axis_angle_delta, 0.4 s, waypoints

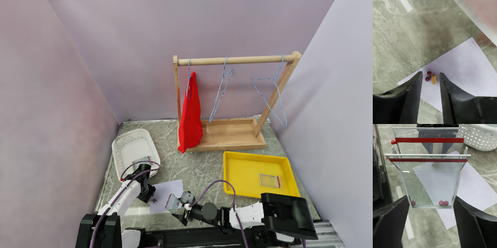R 126 136 103, 36 91 -20, 93 -37 0, 66. L 197 286 32, 12 19 -97, 85 -52 1, 25. Camera -53 73 893, 66 -1 -75, -5 -100 -3

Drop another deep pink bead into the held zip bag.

right position: 0.0 0.0 0.0; gripper: 5.4
left position: -0.2 0.0 0.0; rotation: 0.06 1.00 -0.07 1.2; gripper: 2.5
